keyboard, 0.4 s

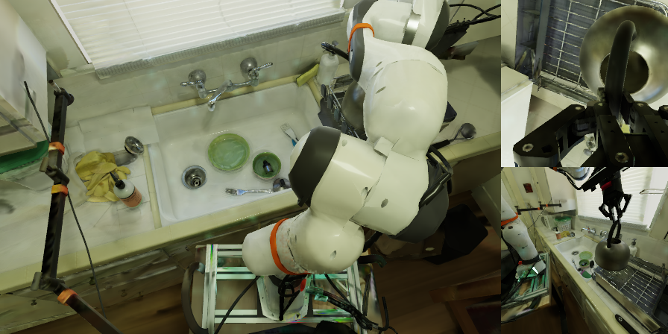R 414 686 681, 22 95 23, -80 32 -51, 19. Camera 1075, 0 89 45, 100 0 0

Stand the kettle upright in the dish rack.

> d38 f21 w14 e2 x18
